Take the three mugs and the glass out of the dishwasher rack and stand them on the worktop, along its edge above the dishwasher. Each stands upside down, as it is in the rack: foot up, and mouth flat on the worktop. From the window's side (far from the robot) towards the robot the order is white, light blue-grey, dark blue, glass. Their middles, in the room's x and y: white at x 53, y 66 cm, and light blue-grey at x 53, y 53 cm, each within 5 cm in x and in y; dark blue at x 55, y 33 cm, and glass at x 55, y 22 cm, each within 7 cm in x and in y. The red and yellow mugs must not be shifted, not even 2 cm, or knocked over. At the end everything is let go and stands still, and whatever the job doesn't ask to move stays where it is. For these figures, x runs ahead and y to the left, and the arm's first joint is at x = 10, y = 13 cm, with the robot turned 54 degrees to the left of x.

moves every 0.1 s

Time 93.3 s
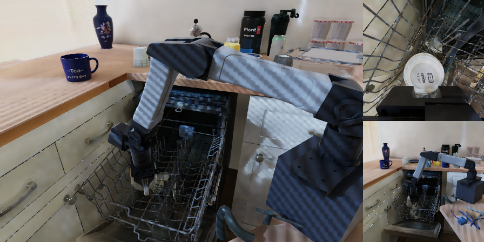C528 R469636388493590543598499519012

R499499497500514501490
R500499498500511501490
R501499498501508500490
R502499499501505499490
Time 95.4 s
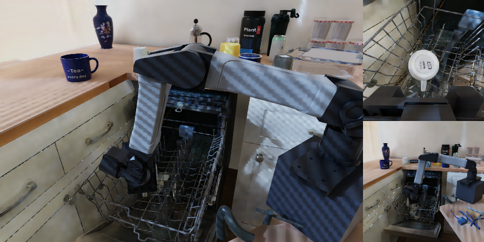C528 R470636383495569572599496511038

R500496507517499504500
R503500506510500502500
R504501505506500501500
R503501503503499501500
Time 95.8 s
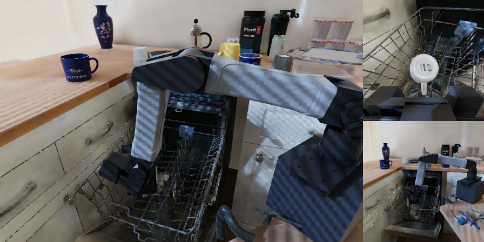C528 R469635385493559581599498510038

R503502501
R504503500
R504503500
R502502500
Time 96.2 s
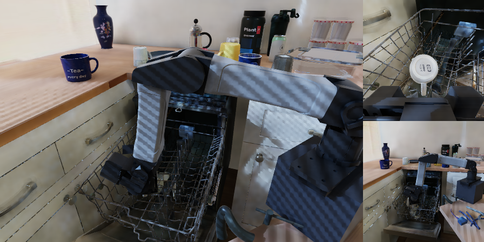C528 R470635385492558581599498511038

R501502500
hold
hold
hold
